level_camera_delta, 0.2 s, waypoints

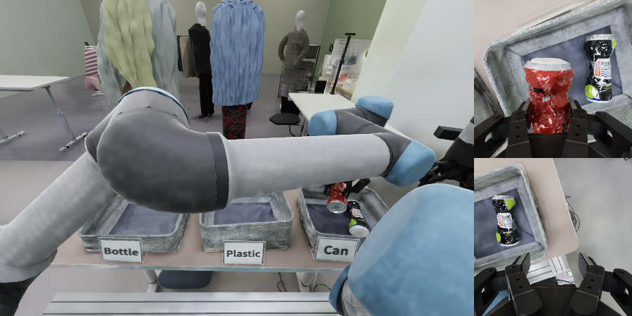R 545 342 364, 0 100 0, 94 0 -34, 62. L 330 422 442, 0 100 0, 94 0 -33, 40. Camera 566, 2 55 83, 100 -3 0

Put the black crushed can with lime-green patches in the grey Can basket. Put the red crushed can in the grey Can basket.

R500499500500500500501 L505513498500500500501
